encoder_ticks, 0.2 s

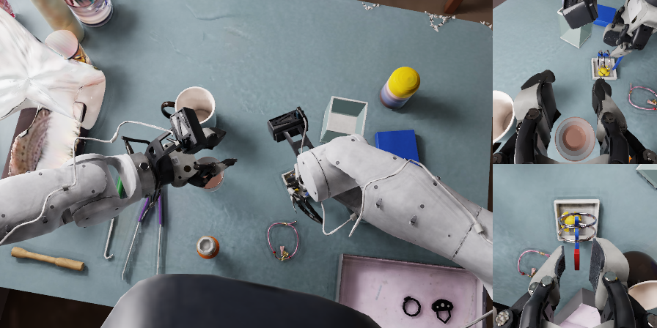R joints -8 -57 -9 -95 -7 34 63, 409 -90 92, 15 9 -98, 54 -84 0, 27. L joints 32 -31 -1 -110 30 0 4, 410 72 182, 51 -78 -37, -83 -56 4, 38. Camera 189 -6 1039, 23 4 -97, 17 -99 0
1956,1397,1943,963,1963,2431,2763,27,2410,1701,2041,801,2393,2045,2089,38

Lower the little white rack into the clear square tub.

1956,1397,1943,963,1963,2431,2763,26,2412,1691,2042,814,2409,2038,2111,38
